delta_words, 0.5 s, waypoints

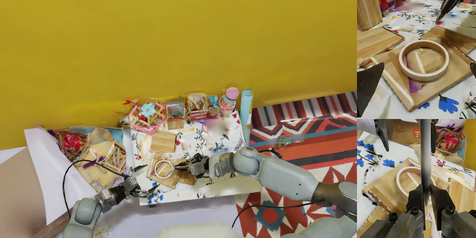R -22 1290 295, -86 51 5, -21 -44 87, 10. L -117 1323 271, 79 33 52, 56 -1 -83, 95. Camera 1377, -1 93 36, 100 1 0

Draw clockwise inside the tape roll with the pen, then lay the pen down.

R right 31 up 4 away 8 tipaway 13 ccw 6 tipright 11 close 10 L left 24 up 24 near 15 tipaway 1 open 1
